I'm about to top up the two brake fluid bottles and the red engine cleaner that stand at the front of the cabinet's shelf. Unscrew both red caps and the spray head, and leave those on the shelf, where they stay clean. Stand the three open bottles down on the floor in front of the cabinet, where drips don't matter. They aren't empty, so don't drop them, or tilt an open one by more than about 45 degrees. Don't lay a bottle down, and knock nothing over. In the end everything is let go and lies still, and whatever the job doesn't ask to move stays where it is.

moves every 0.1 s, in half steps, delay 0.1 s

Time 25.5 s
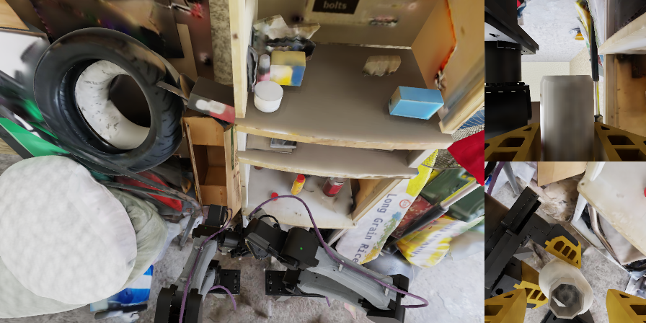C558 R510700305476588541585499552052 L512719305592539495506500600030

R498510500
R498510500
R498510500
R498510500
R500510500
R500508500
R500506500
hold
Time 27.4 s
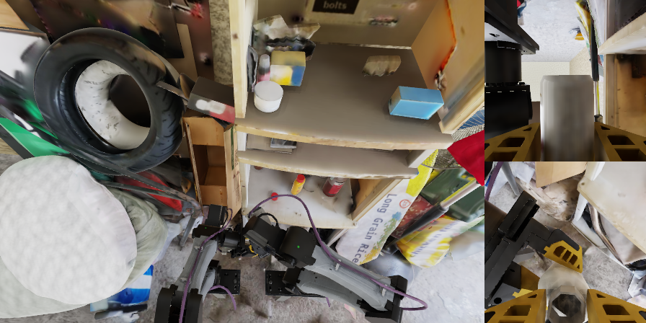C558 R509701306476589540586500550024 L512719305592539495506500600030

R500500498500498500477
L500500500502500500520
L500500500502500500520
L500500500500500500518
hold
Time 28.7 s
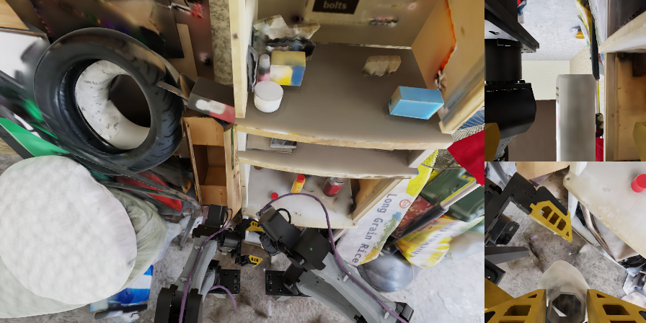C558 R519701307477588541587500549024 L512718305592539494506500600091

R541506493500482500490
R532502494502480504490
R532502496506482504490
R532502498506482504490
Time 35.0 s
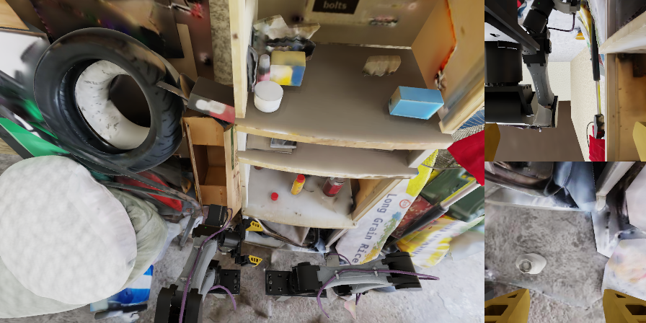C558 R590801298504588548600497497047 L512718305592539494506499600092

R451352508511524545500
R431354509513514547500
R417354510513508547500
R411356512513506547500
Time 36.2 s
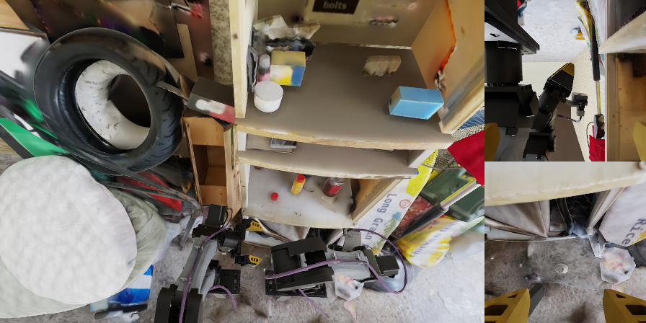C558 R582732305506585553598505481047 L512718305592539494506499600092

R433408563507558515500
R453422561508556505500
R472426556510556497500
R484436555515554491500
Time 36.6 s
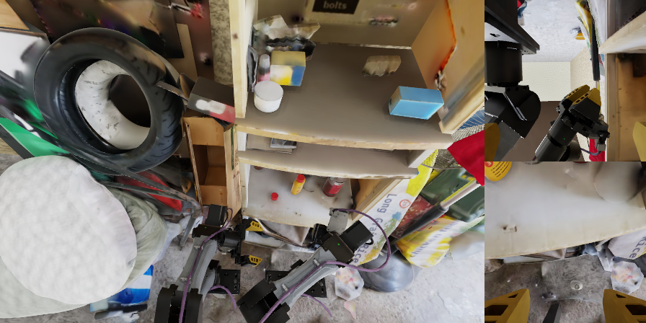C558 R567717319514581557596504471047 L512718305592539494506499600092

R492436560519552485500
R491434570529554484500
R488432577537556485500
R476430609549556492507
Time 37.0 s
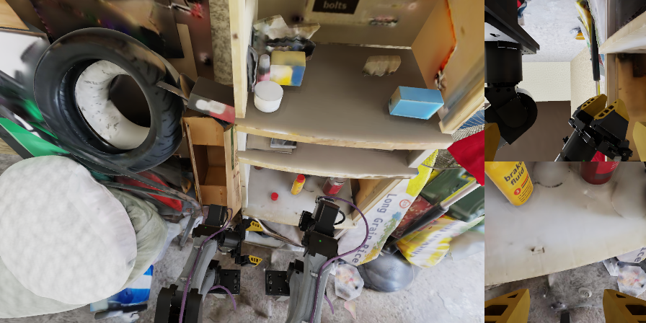C558 R558714327521578559594501465047 L512718305592539494506499600092

R466432638556556498507
R461450652542526499505
R457462655530494498500
R486480609512490497500
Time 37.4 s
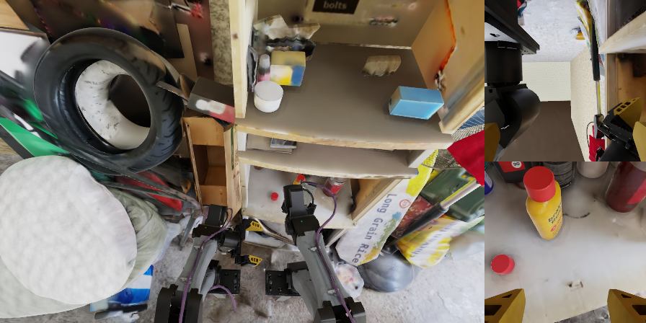C558 R548715344528573562591501458054 L512718305592539494506499600092

R501492566498490496500
R507488537
R504484524
R499478520506498500500
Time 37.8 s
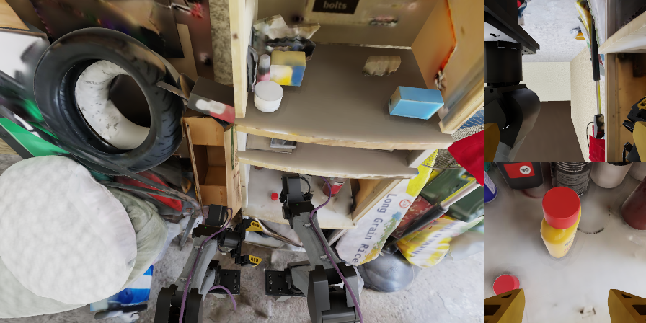C558 R548718352527575560592498461055 L512718305592539494506499600092

R499476520508498503500
R499476520508500503500
R501476520508500503500
R501474520508500501500
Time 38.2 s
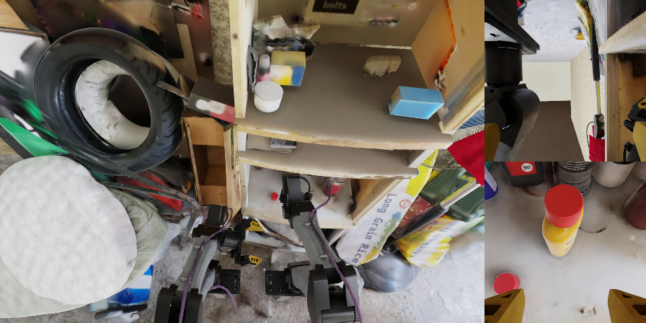C558 R548718353526575560593498462055 L512718305592539494506499600092

R501474518508500501500
R501474518508500501500
R501474520508500501500
R501476518508502501500
R501474518508502501500
R501474518508502501500
R501474518508502501500
R501474520508502501500
R501474520508502501500
R501480516508502501500
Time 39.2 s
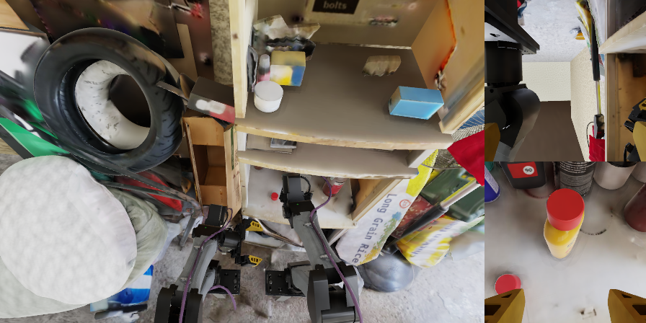C558 R548717353526575561593498463055 L512718305592539494506499600092

R501488510
R501488510
R501488510
R501488510
R501488510
R501488510
R501490510
R501490508
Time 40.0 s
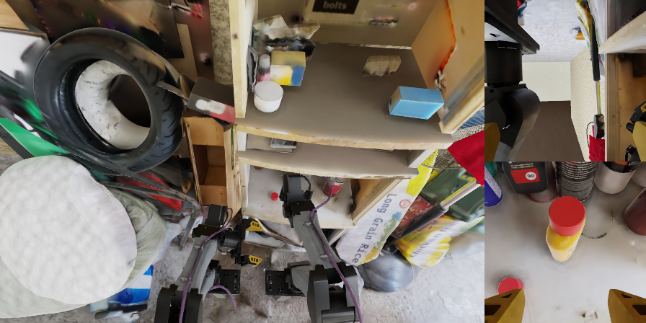C558 R547716354526574562593498463055 L512718305592539494506499600092

R502492506
R502494504
R502494504
R506490532506496500500
R510488561512492501500
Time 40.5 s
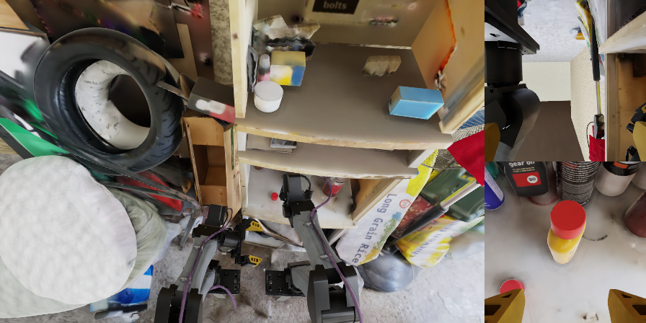C558 R548715355526573563593499463055 L512718305592539494506499600092

R520494582512492501500
R522500590510490501500
R523508568502496500500
R525516546496500502500
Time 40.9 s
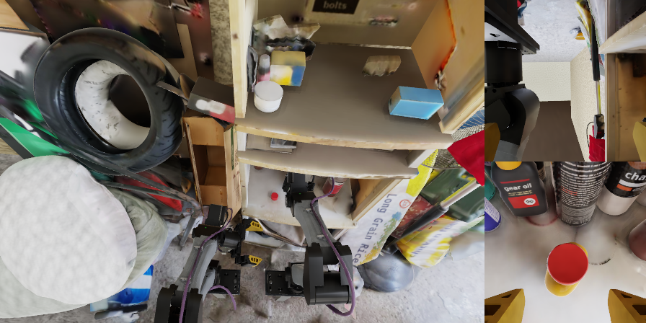C558 R552717365526572564593500462055 L512718305592539494506499600092

R515512521
R505508510
R498502504
R496500504
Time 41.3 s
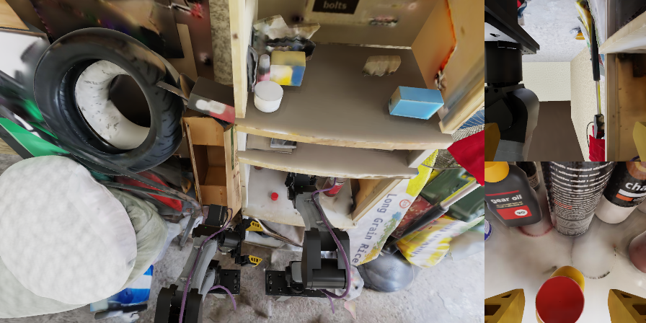C558 R555718369527573562592499461055 L512718305592539494506499600092

R496500504
R498500504
R498500504
hold
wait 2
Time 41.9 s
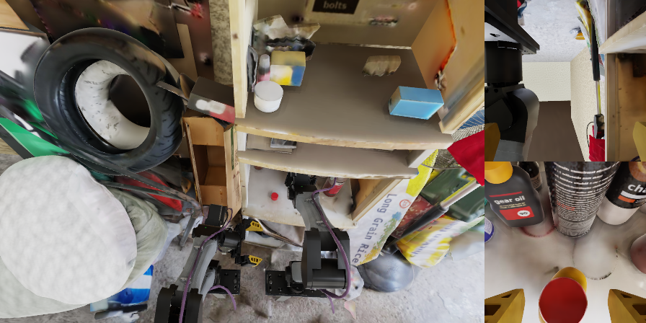C558 R554718369526573563592500462055 L512718305592539494506499600092

hold
hold
hold
R500500500500500500460
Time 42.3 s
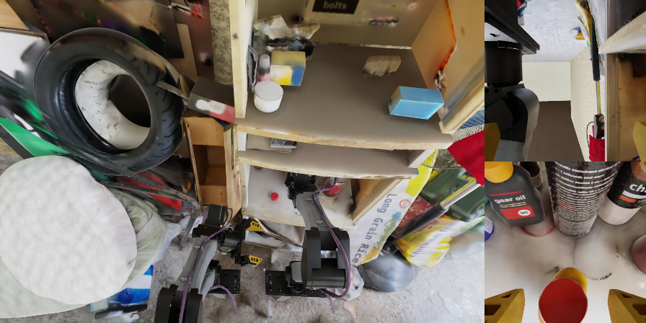C558 R554718369526573563593500462055 L512718305592539494506499600092

R500500500500500500460
R500500500500502500463
R500500500500502498471
R500500500500502498471
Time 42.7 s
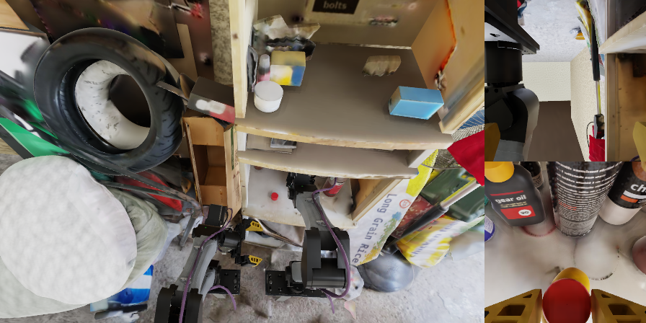C558 R554718369526574563593500463030 L512718305592539494506499600092

R500500500500502500471
R496494474492500499490
R492486447482500499490
R473482404480492501490
R456478366480486501490
R444486328480480501490
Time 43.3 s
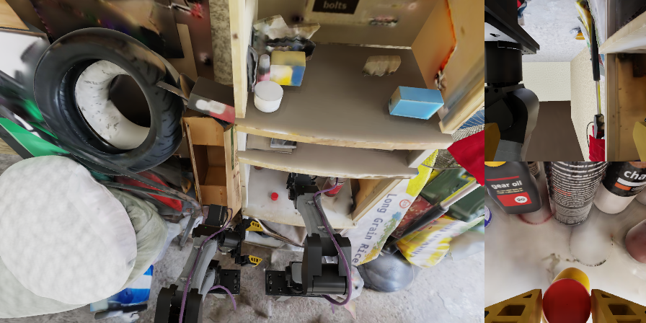C558 R552714361524576560593498464030 L512718305592539494506499600092

R441514295470478500490
R440534277458464499490
R440538271450450496490
R440524281450430496490
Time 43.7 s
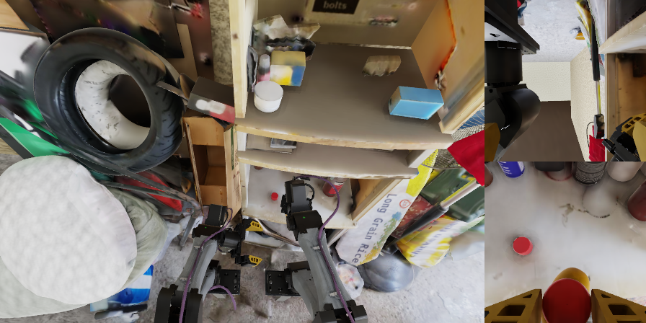C558 R542709338514578561598498480030 L512718305592539494506499600092

R439516291452416495490
R454492362478446496490
R467462431508480501490
R474458478524504508490
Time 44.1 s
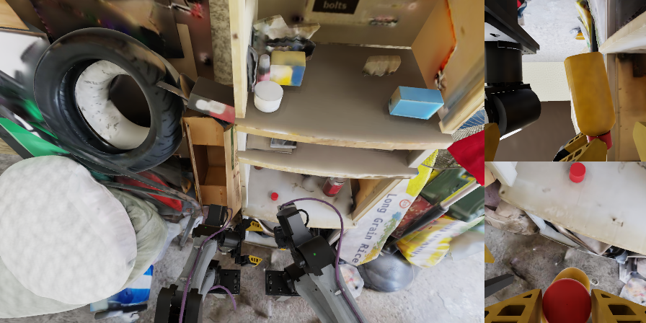C558 R530707313491585552598498521030 L512718305592539494506499600092

R482458501529518510490
R484466505529522512490
R484470505527520512490
R476474502525516512490
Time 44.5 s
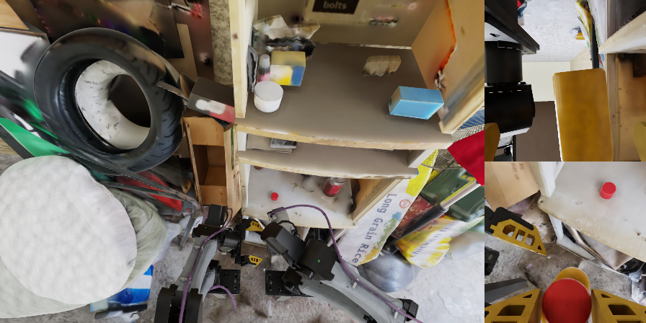C558 R519701309479578559595503530030 L512718305592539494506499600092

R472478504525514510490
R470482500522508506490
R470486498518502503490
R488490499514498497490
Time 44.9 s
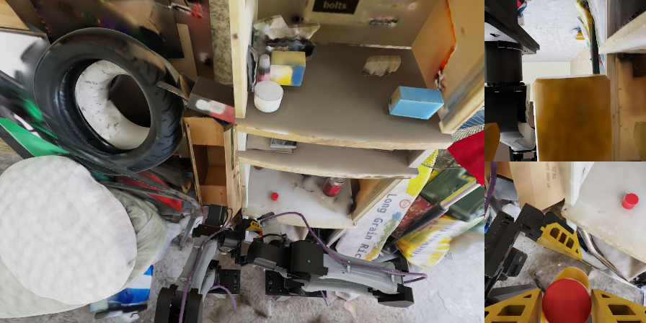C558 R512701307474575561594504535030 L512718305592539494506499600092

R500494500510494495490
R508492507510498495490 L500500500500500500460
R511490509510500497490 L500500500500500500460
R511490509510500497490 L500500500500500500460
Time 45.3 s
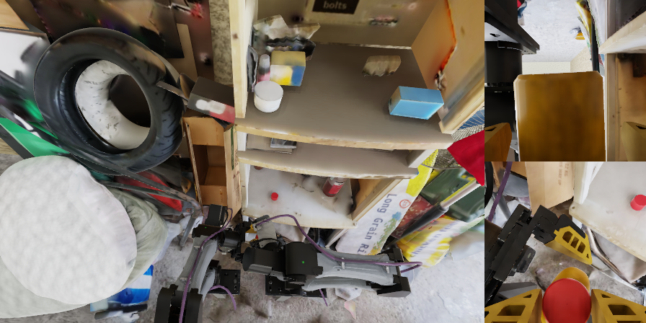C558 R509701305473575561593503538030 L512718305592539494506500600064

R512492507508500497490 L500500500502500500460
R512492507508500497490 L500500502502500500460
R510492507508500497490 L500500502502500500460
R510492507508500497490 L500500502502500500460
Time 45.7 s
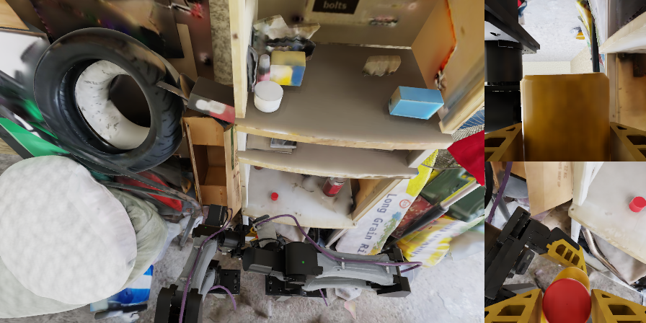C558 R509701305473574561593502538030 L512718304592539494506500600050

R510492507508500497490
R512492507508500497490
R512492507508500497490
R510492507508500497490
R510492507508500497490
R510492507508500497490
R510492507508500497490
R510492507508500497490
R510494507506500496490
R510494507506502498490
R510494507
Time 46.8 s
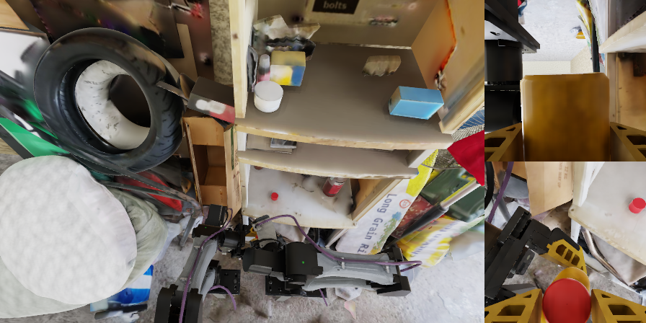C558 R509701305473574562592501538030 L512718304592539494507500600050

R510494507
R510494507
R510494507
R510494507
R510494507
R510494505
R508496505
R508496505 L500504498
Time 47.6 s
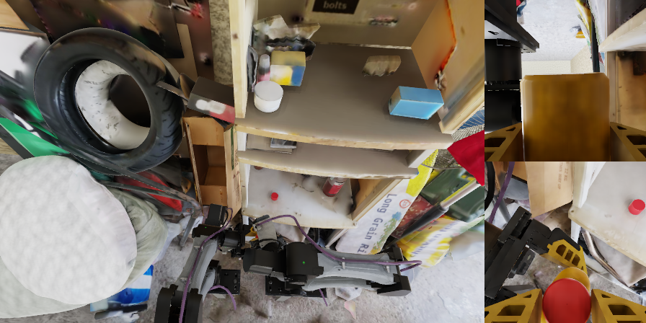C558 R509701306473573562592501538030 L512718305592539494507499600050

R508496505 L498504498
R506496504 L498504498
R499506490485490491507 L498504500
R492514473467476484500 L498504498
R491516461443470478500 L498504498
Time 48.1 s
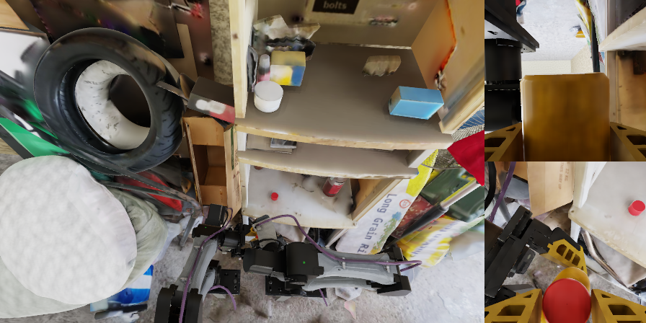C558 R509700305473574561592501540030 L512717305592538494507499600050

R492520449428466473500 L498506498
R498518448420470470500 L498508500
R504516448418478472507 L498510500
R508512450418484472500 L496510500
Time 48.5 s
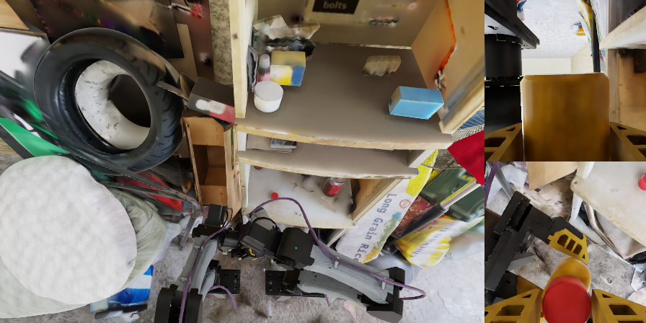C558 R510700305482590539591500542031 L512717305593537494507500600050

R512508451418490472500 L496510500
R513506461430466473500 L496510500
R512504469440440476500 L496510500
R507506482465394483500 L498508500
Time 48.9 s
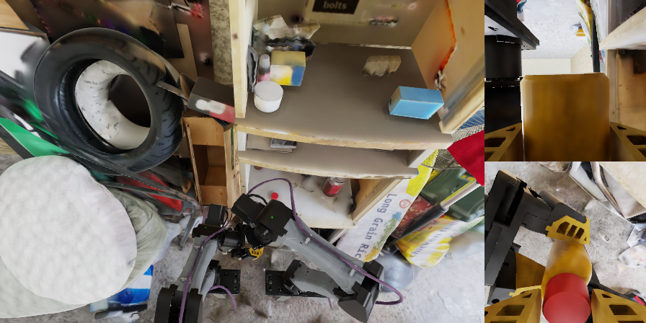C558 R510701305496600509588500547031 L512717305593537494507500600050

R502506496485360489500 L498508498
R502506496492338495500 L498506498
R502504496494330496500 L498506498
R504504494494324496500 L498504496
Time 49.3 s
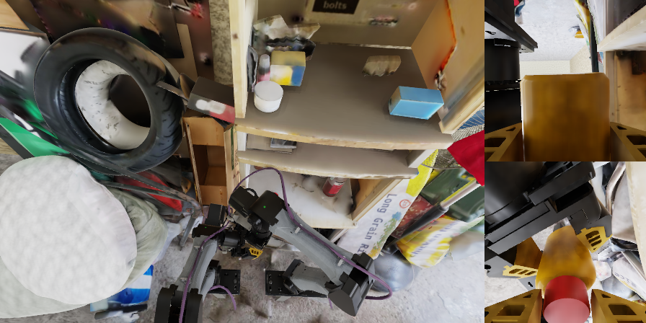C558 R509701305499600502544499590030 L512718305592539495506498600050

R504502494494324496500 L498504494
R507500492494330496500 L499504492
R507500492494334496500 L499504492
R506498494496340496500 L499504492
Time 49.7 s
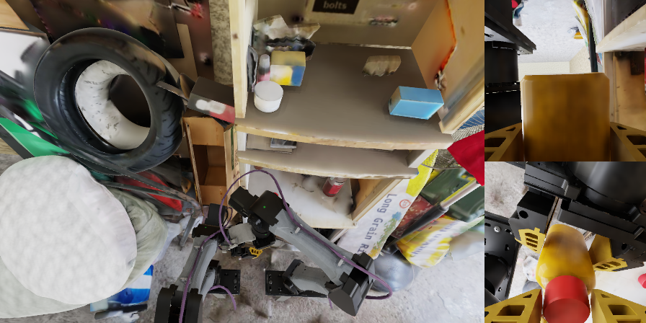C558 R509700305499600501462498593030 L512718306592540496506497600050

R507502492494342496500 L501498490494502496490
R509492491496370496500 L503494488494502494490
R511484489496398498500 L503494486494502494490
R509468491500460504500 L503492486496502494490
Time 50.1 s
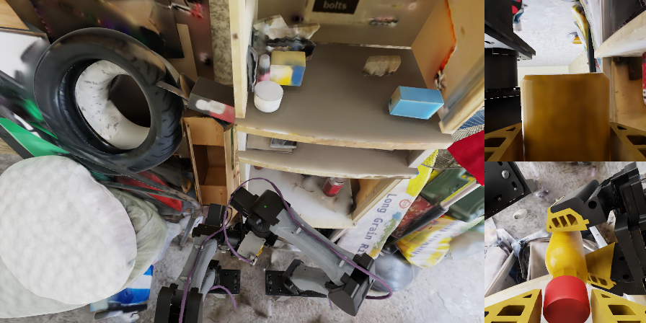C558 R510698305499600503411498545030 L511719306591542496505498600050

R507462486499510508500 L503492486494502494490
R503476480491524509500 L503494486492502493490
R502494476487522507500 L503494488492502493490
R506510478485536511500 L503494488492502493490
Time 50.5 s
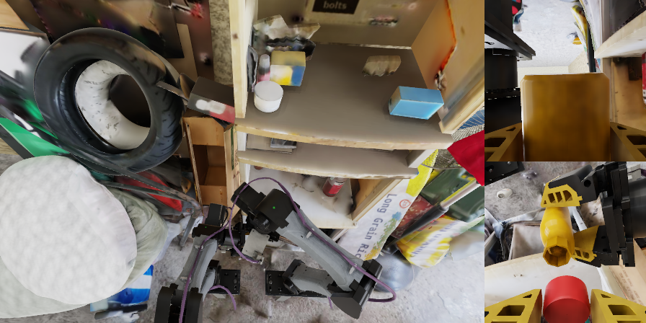C558 R510691308495599512408491537030 L511719306591542496505497600050

R505512482487554517500 L503492488494502494490
R515512487492580529500 L503492488494502494490
R523516494495600538500 L503492486494502494490
R530522498497618546500 L503492486492502493490
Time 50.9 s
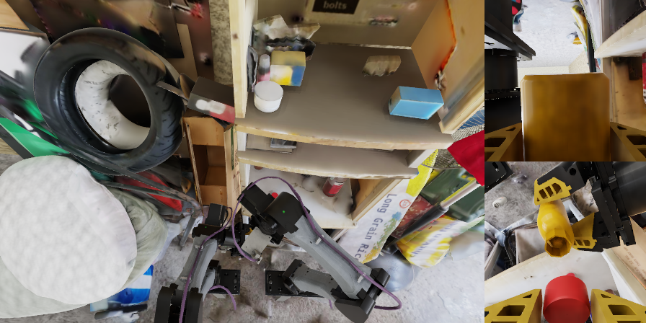C558 R513689308490598518420481557030 L511719306591542496505497600050

R534520502500626552500 L503492488492502493490
R533524508500628556500 L503494488492502493490
R531528514500626558500 L503492488494502494490
R520540526493618564500 L503490488494502494490
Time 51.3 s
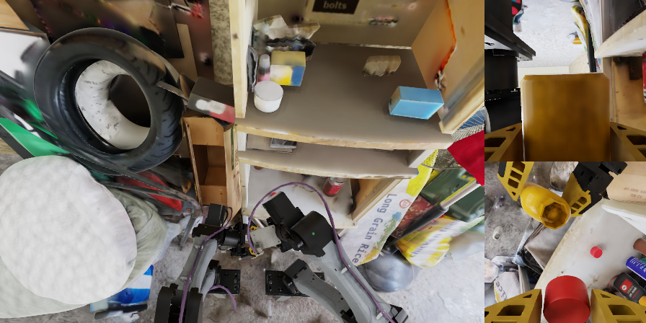C558 R522689308483592535472461588030 L511719306591542496506497600050

R507548537491612570500 L503492488492502493490
R507558547489612575500 L503492488492502493490
R500560550490612581500 L505490488492502493490
R506562555492618584500 L505490488492502493490
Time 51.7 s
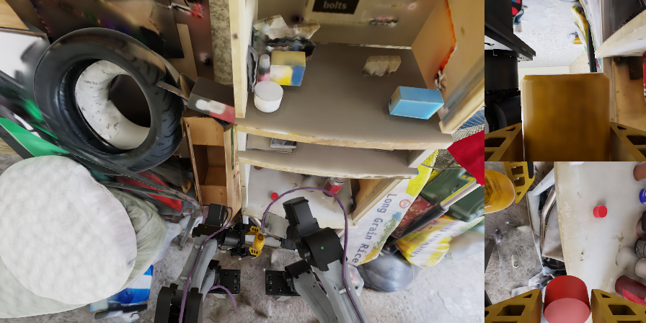C558 R532695313489588547538460584030 L511719306591542496506496600050

R510562559496620584500 L503490488492500493490
R517562573502626584500 L503490490492500493490
R522562588508630585500 L503492488492500493490
R517562632519612572500 L503492488490500493490
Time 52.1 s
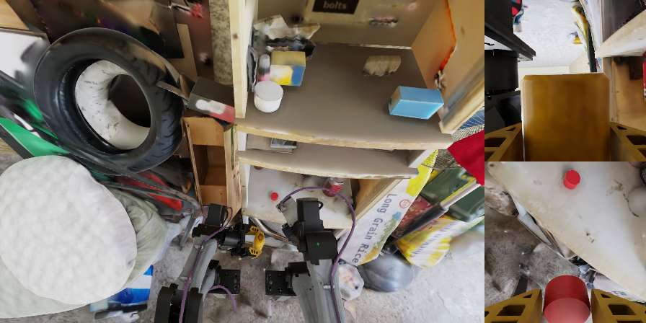C558 R539705320497585552589479540030 L511719306591542496506496600050

R514564671524594558500 L503492488490500493490
R498582670510556533500 L503494488490500493490
R485592649499524516500 L503492488490500493490
R475592600485502511500 L503492488490500493490
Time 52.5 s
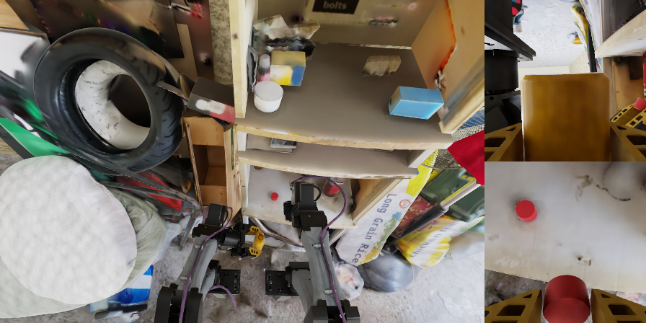C558 R543718339505587550600495499030 L511719306591542496506496600050

R471584564477494510500 L503494488490502493490
R475560542481494513500 L503494488490502493490
R474548528483494513500 L505492488492502493490
R477532510489496513500 L505490488492500493490
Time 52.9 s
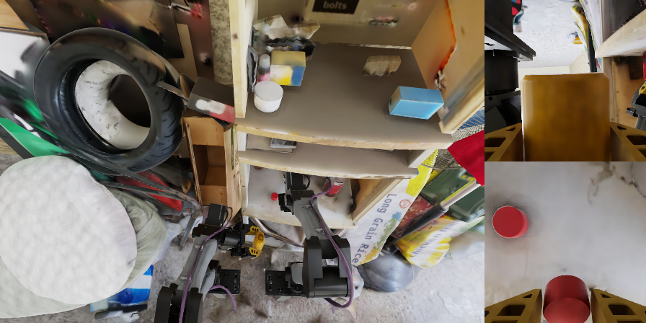C558 R542732349506594534600494500030 L511719306591542496506496600050

R478522502491496513500 L503490488492500493490
R478516498495496514500 L503492488490500493490
R478516498495496514500 L503494488490500493490
R478518494495496514500 L503494488490500493490
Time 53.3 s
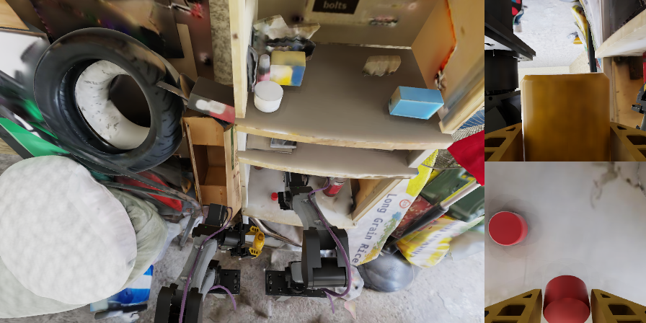C558 R542733350506594533600494500030 L511719306591542496506496600050

R478518494495496514500 L503494488490500493490
R478518494495496514500 L503492488490500493490
R478518494495496514500 L503492488490500493490
R478518494495496514500 L503494488490500493490
R478516494495496514500 L503494488490500493490
R480512497497498512500 L503494486490502493490
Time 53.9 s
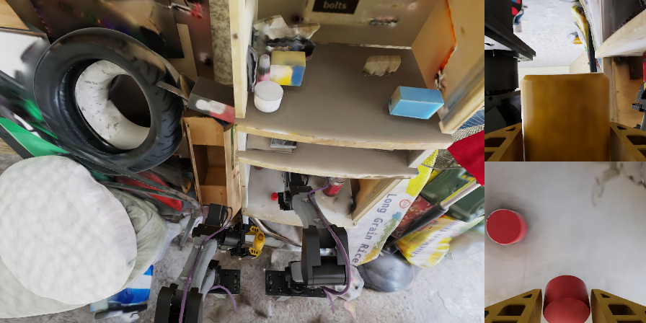C558 R542734349505595532600494501030 L511719306591542496506496600050

R484508497499498510500 L503492486490502493490
R486506497499498510500 L505492486490500493490
R486506497499498510500 L505490488492500493490
R488506497499500508500 L503492488492500493490
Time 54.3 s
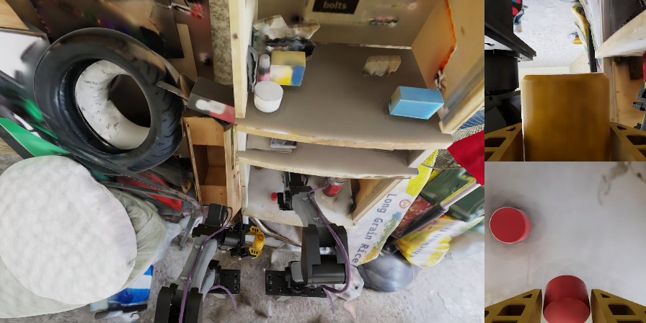C558 R541734349504595531600496502030 L511719306591542496506496600050

R488506497499500508500 L503492490492500493490
R490506497499500508500 L503492490492500493490
R490504497499500508500 L503492488492500493490
R490506497499500508500 L503492488492500493490
R490506497499500508500 L503492488492500493490
R488506497499500508500 L503492488492500493490
R488506497499500508500 L503492488492500493490
R490506497499500508500 L503494488490500493490
R490504497499500508500 L503496488490502493490
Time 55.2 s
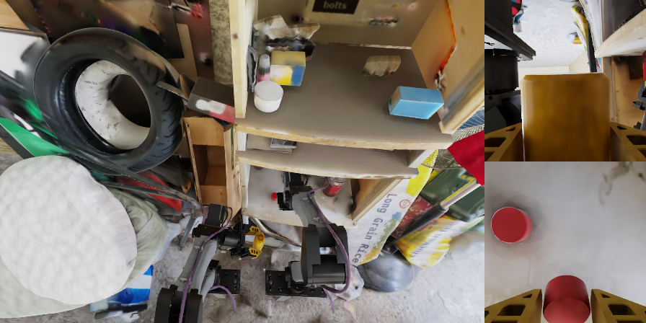C558 R541734349503595531600496502030 L511719306591542496506496600050

R490504497499500508500 L503496490492502493490
R490506497499500508500 L505496492494502496490
R490506497499500508500 L502494494496502496490
R490506497499500508500 L502496494494500496490
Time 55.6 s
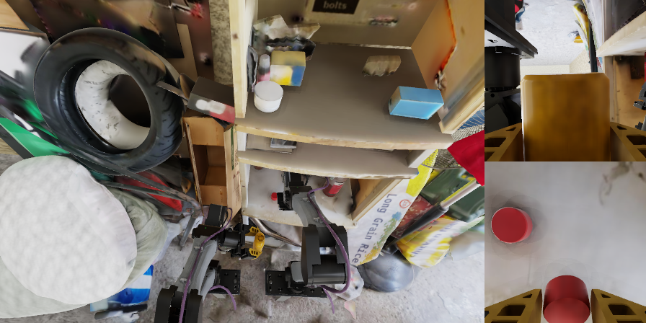C558 R541734349503595531600496502030 L511719305591541496506498600050

R489514509505500508500 L502496496494500496490
R488522521511500509500 L502496496496502496490
R491536519512500507500 L502496496496500496490
R491548509508500507500 L502496496496502496490
R492550495500500506500 L502496496496502496490
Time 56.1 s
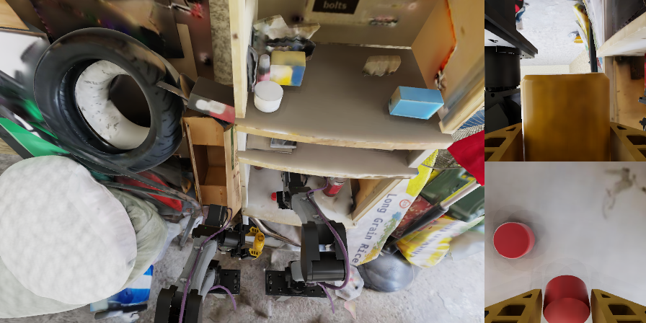C558 R540736352502594535600497502030 L511719305591541496506498600050

R493544487498500506500 L502496496496502496490
R495534484496500506500 L504494496
R495528480494500506500 L504494496
R495522480494500506516 L502494496
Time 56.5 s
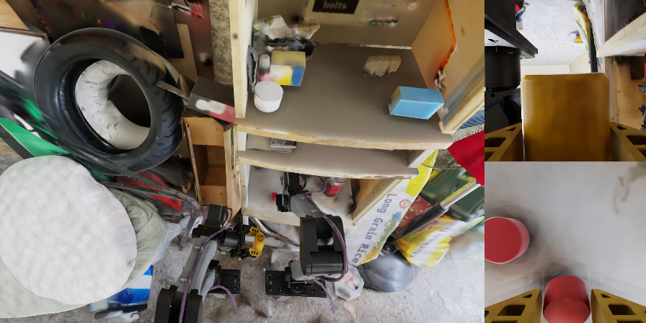C558 R540742352502594534600497502030 L511719305591541496506498600050

R495518480494500504516 L502496498
R494500466492500503510 L502496496
R496482450492500505500 L502494496
R496450419492496505500 L502494496
